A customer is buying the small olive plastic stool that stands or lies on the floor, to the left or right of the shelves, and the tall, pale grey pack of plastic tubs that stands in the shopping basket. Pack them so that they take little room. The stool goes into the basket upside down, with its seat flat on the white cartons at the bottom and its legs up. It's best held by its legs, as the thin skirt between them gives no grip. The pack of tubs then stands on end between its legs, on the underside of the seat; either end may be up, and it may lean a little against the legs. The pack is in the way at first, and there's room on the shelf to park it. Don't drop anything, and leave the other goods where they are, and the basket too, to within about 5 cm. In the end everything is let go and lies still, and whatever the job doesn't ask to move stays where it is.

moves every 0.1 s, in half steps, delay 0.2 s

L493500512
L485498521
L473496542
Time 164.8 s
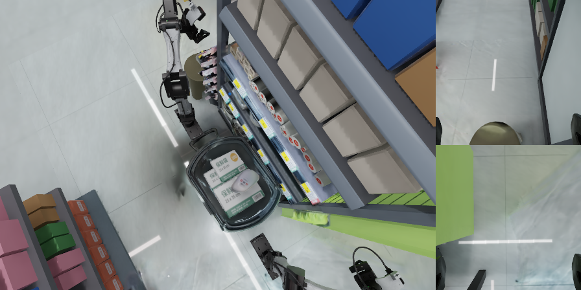C577 R645753182539589523551500414098 L488753454570556545552504415098

L458486556
L438510566493492496500
L424536567479486493500
L420574550461476488500
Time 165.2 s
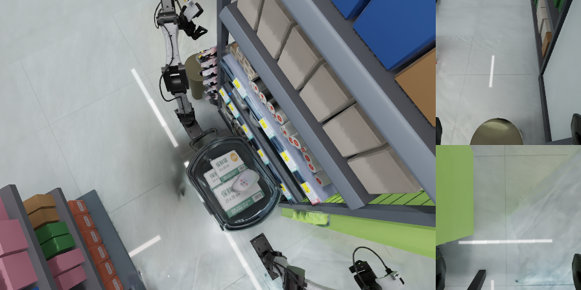C577 R645753182539589523551500414098 L484755461569558544553500415098

L419598535452468486500
L423608514443462484500
L426616501437458485500
L430634491432456482500
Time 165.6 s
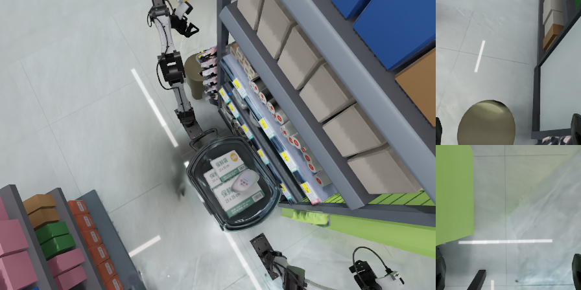C577 R645753182539589523551500414098 L472769468567564538563479425098

L430644484429454483500
L432646475427452484500
L432644472429452485500
L434644466429452485500
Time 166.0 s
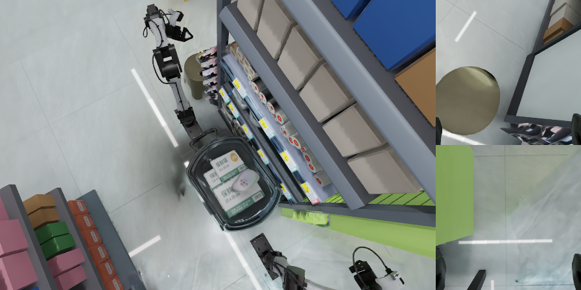C577 R645753182539589523551500414098 L461794467565571527574449456098

L434648464429450485500
L436650458431448487500
L438650456431448489500
L440650450431446489500
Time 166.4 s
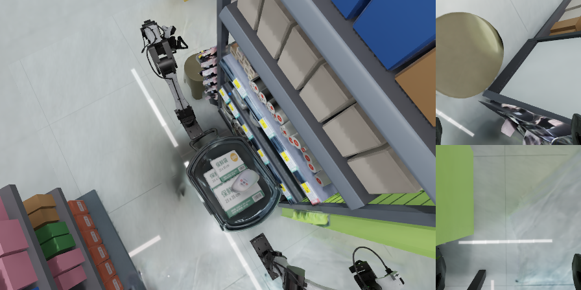C577 R645753182539589523551500414098 L451818461566574515575434496098

L442650447431446489500
L445652441431444489500
L447652438432444491500
L453650438434444492500
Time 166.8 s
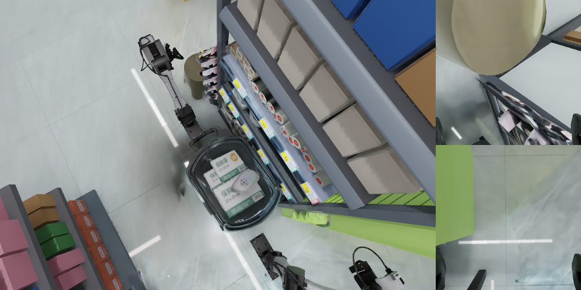C577 R645753182539589523551500414098 L444839454567574507568435534098

L454648439435444493500
L465648445439444496500
L472650449437444497500
L491646451437446497500
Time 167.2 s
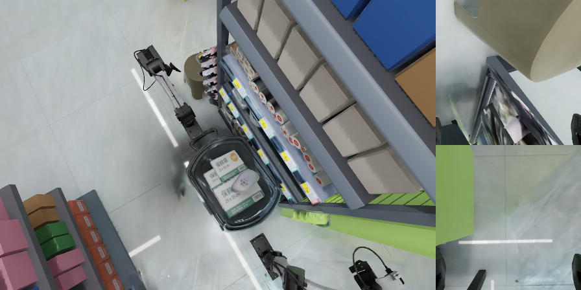C577 R645753182539589523551500414098 L438865443571571500550450570098

L504644454439448499500
L515626463443452500500
L520610470449456499500
L519588480457464501500
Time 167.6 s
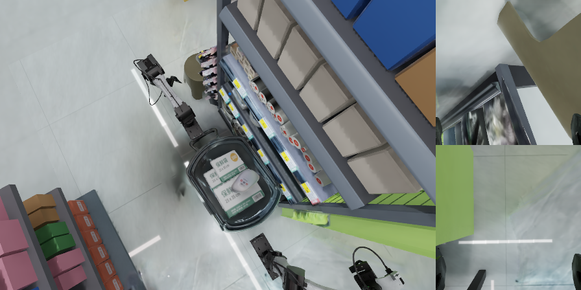C577 R645753182539589523551500414098 L440893433573568496526477594098

L520574488466470500500
L517552496475478502500
L514538501483482502500
L509520505489488501500
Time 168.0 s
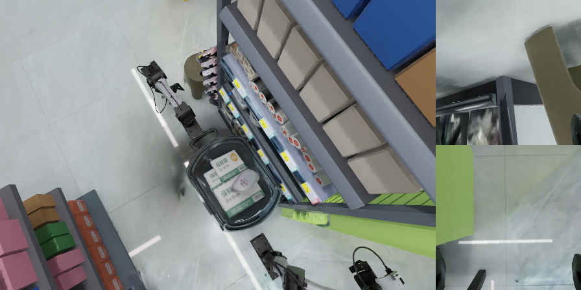C577 R645753182539589523551500414098 L444906428574567495511496599098

L504512508494492501500
L501508508497494500500
L502506507
L503506505
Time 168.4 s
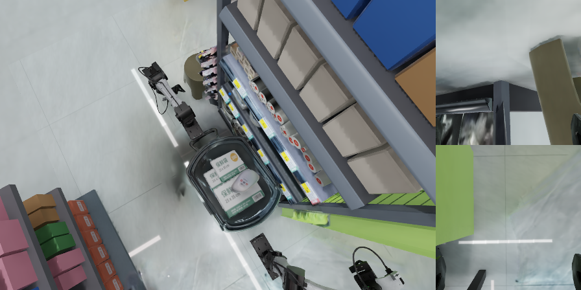C577 R645753182539589523551500414098 L444908428574567494507500600098

L503506505
L502506504
L503504503
hold
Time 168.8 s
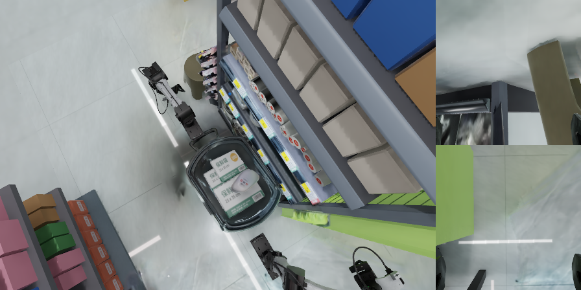C577 R645753182539589523551500414098 L445908429574567495506500600098

hold
hold
hold
hold
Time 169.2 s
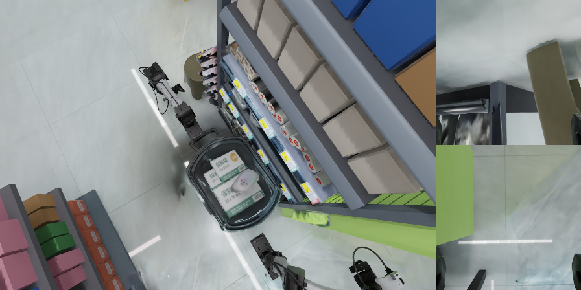C577 R645753182539589523551500414098 L445908429574567496506501600098

L502504507498500499500
L507508514496500499500
L519512521491498495500
L529514524487496494500
L534520525485494493500
L536520522484492492500
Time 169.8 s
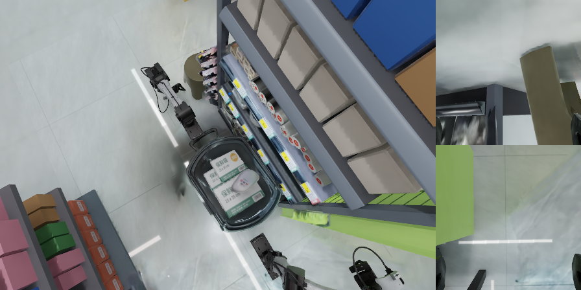C577 R645753182539589523551500414098 L446910432574567495506502600098

L544524516484492492500
L549528510484492492500
L551526501487492494500
L547522497488492495500
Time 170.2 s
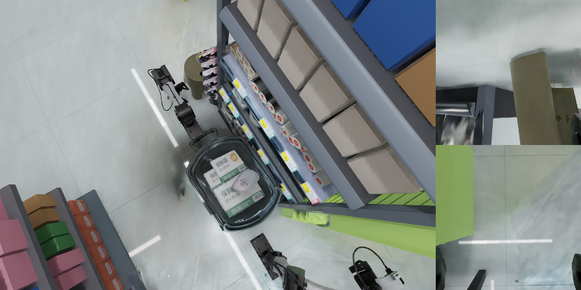C577 R645753182539589523551500414098 L453916436577564491504509600098

L535514492493494496500
L530510486493496496500
L523506478493496496500
L519502474493498496500
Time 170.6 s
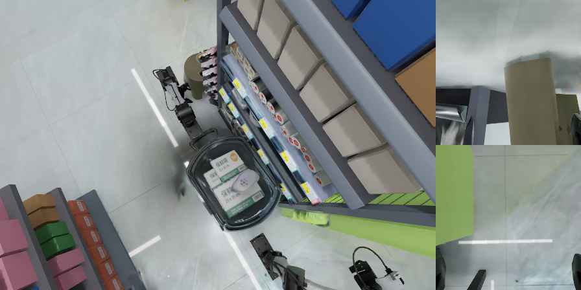C577 R645753182539589523551500414098 L459919437577563491503511599098

L510496482494498498500
L503492497
L499490502
L497490503
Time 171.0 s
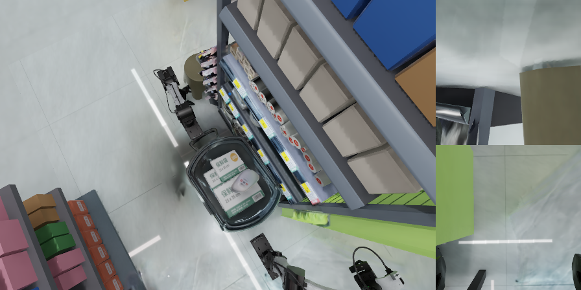C577 R645753182539589523551500414098 L462921433579561491502513599098

L496490502
L496490502
L496490505
L492490509
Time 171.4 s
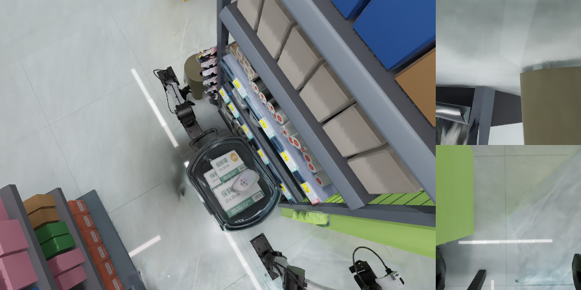C577 R645753182539589523551500414098 L463921433579560490501514599098

L491492511
L492494509
L495496506
L497498503
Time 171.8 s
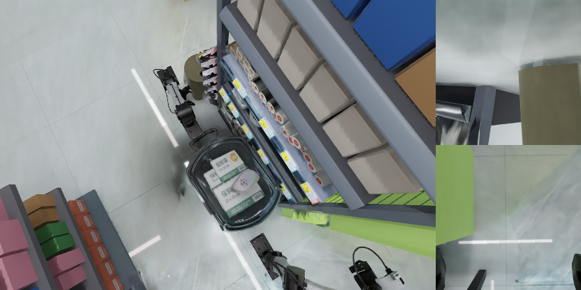C577 R645753182539589523551500414098 L462920433579561490501514599098

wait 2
L499500494
L500500490
L492500472
L482502462
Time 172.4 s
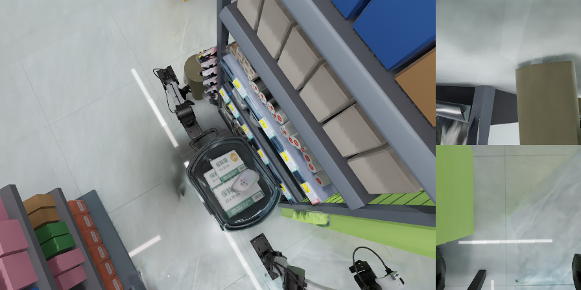C577 R645753182539589523551500414098 L462920433578561490502515599098

L470502442
L459506424
L454508415
L453510412503504503500
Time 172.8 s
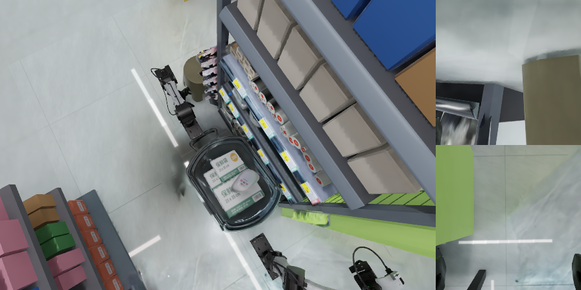C577 R645753182539589523551500414098 L461918427579560490501516599098

L455510413505506504500
L454510415505506504500
L454508415506508505500
L452508414505508504500
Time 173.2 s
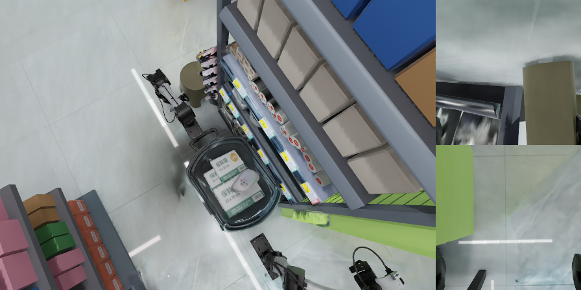C577 R645753182539589523551500414098 L454918413580559491498516599098

L452510411505510504500
L455508411505510504500
L462506408504510501500
L464504408503510500500
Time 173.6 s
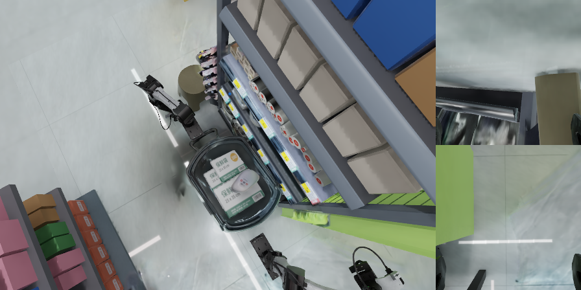C577 R645753182539589523551500414098 L446919403579561492498515599098

L462504414503508500500
L468506416503508500500
L475506433503510500500
L485508446501510498500
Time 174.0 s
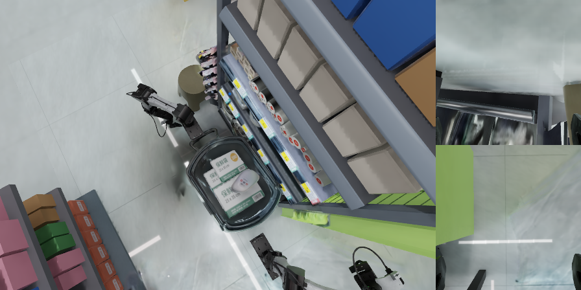C577 R645753182539589523551500414098 L439918391579561493498515599098

L494508466501508498500
L501510477503506500500
L510508482
L511508486
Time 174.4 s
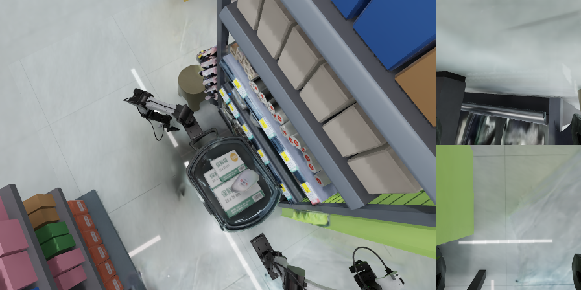C577 R645753182539589523551500414098 L435918384578562490501514599098

L511508486
L511508486
L513508487
L513506490
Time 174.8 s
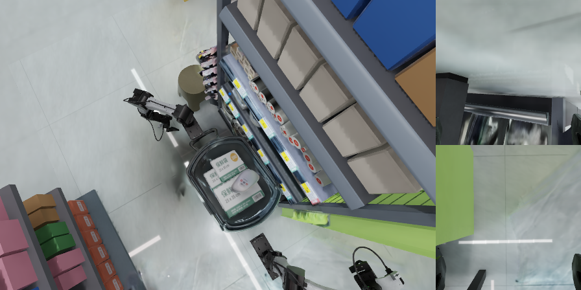C577 R645753182539589523551500414098 L435918384578562490502514599098

L514506493
L514506493
L509504495
L504502498
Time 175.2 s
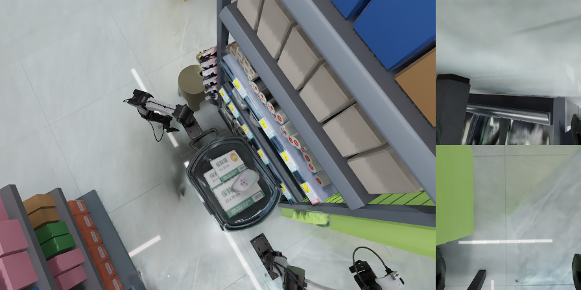C577 R645753182539589523551500414098 L436919383578562490502513599098

hold
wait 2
L505498519502498501500
L509498536504494501500
L525494567506490502500
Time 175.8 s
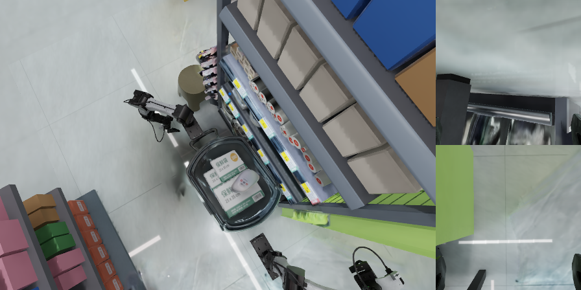C577 R645753182539589523551500414098 L437919382578561490502513599098

L533492595510486503500
L544486609513480506500
L546482614516474506500
L541478598515474504500
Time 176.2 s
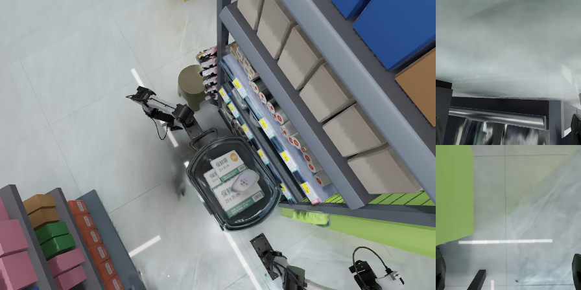C577 R645753182539589523551500414098 L444922390577564494500509600098

L536478582513474500500
L536478563507476498500
L536480553505480497500
L540480552503482497500
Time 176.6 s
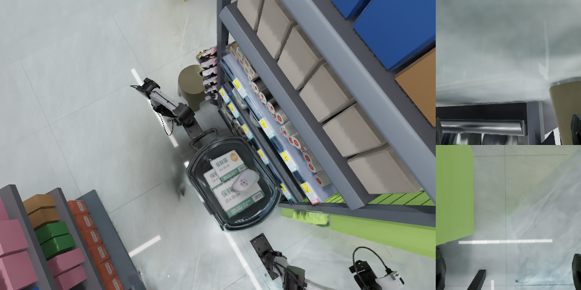C577 R645753182539589523551500414098 L452922399574567504492502600098

L542478553503482497500
L546476554501482496500
L549476556501480496500
L551476558501480493500
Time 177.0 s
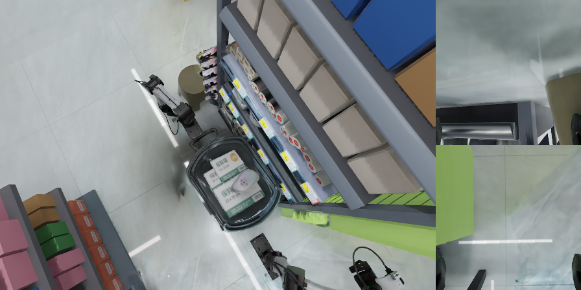C577 R645753182539589523551500414098 L461922402572568510486500599098

L552474559498480490500
L551474561498480490500
L550474562498480490500
L550472562496480489500
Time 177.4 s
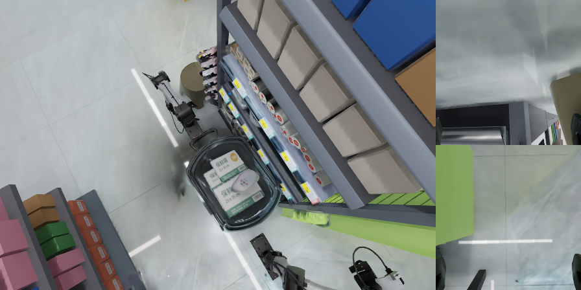C577 R645753182539589523551500414098 L470923406571569515481498598098

L547474562497480487500
L547474562497480487500
L547476562496480489500
L549478556495482488500
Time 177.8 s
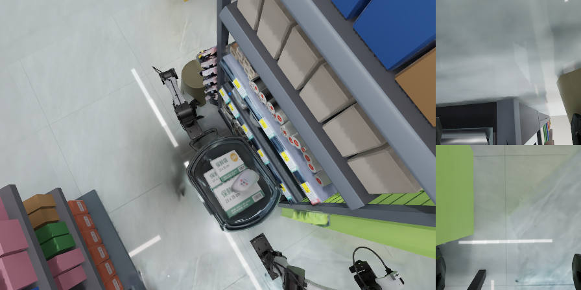C577 R645753182539589523551500414098 L477922411570569519476497597098

L549480551492484488500
L539482540492486488500
L534484531490488490500
L507482511492490491500
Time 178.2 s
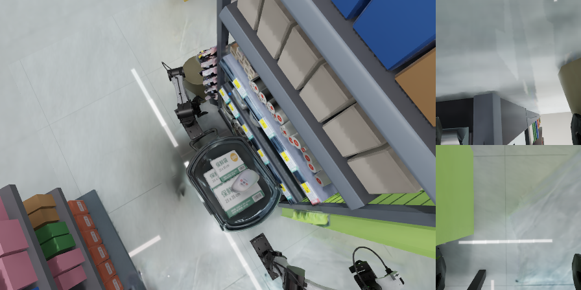C577 R645753182539589523551500414098 L483921418569568525470496595098

L485480493496494492500
L451470478499498494500
L424458476504500495500
L400452521514500499500
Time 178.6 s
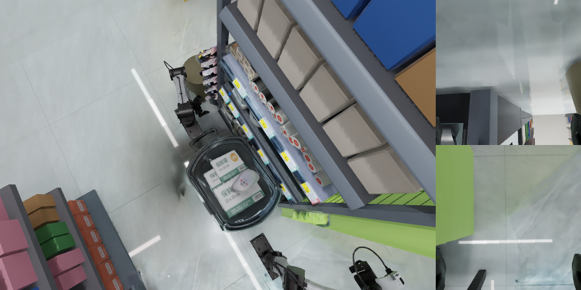C577 R645753182539589523551500414098 L483921416569568524464503593098

L381454568527502505500
L367464608532502508500
L356470624529502509500
L359474635525502508500
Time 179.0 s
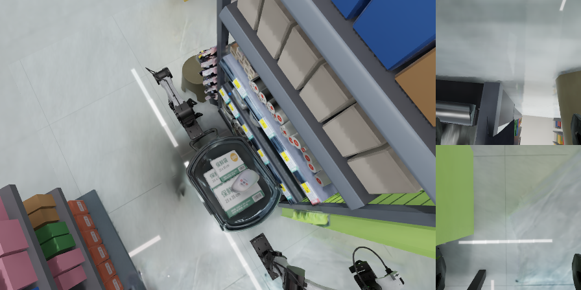C577 R645753182539589523551500414098 L469916412571566523458513590098

L364472642523504506500
L397470643522508505500
L429472639520510504500
L476480610513512497500
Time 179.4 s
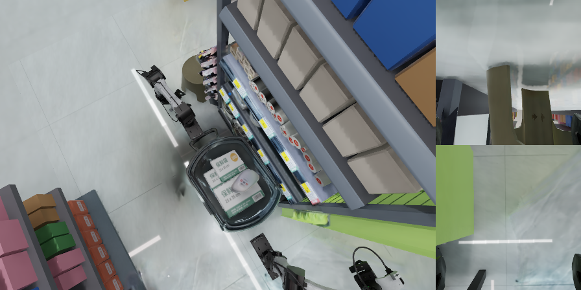C577 R645753182539589523551500414098 L445913434570565529458505591098

L512488585506512492500
L532492558505512491500
L530490545505508491500
L520488532504504493500
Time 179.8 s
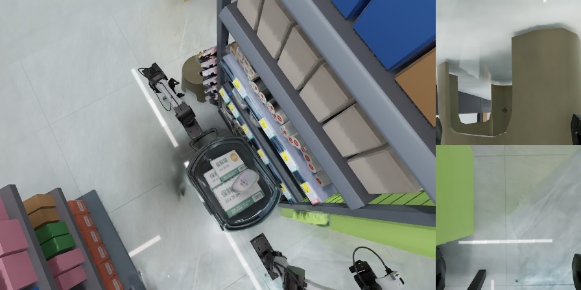C577 R645753182539589523551500414098 L441911449571565527464501593098

L514490524505502494500
L514490517502502494500
L515492513502500494500
L515492513502500494500
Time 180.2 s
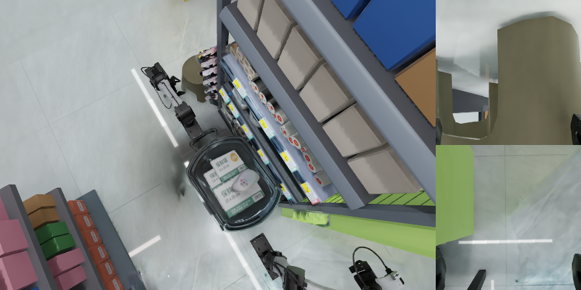C577 R645753182539589523551500414098 L441911451572564527465500594098

L515492513502502494500
L514492511
L509494508
L506496502
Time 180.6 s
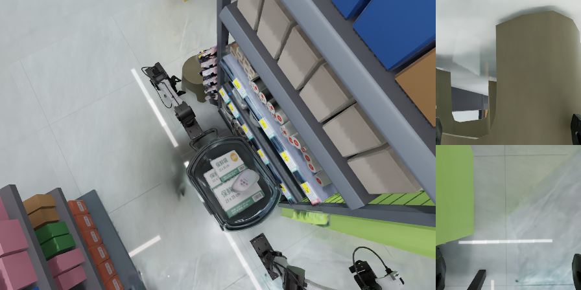C577 R645753182539589523551500414098 L442910452573563527465500594098

L504498501
L504498501
hold
hold
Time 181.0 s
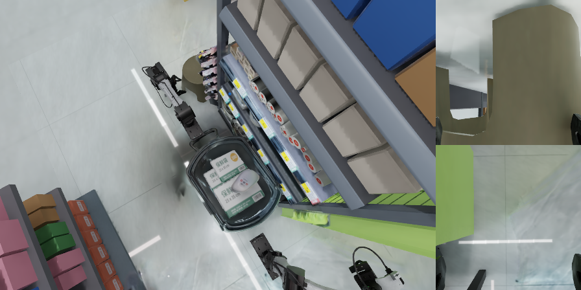C577 R645753182539589523551500414098 L443910453574562527465500594098

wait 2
L502504507503504503500
L503506515509506505500
L508514528518514510500
L509522536524520512500
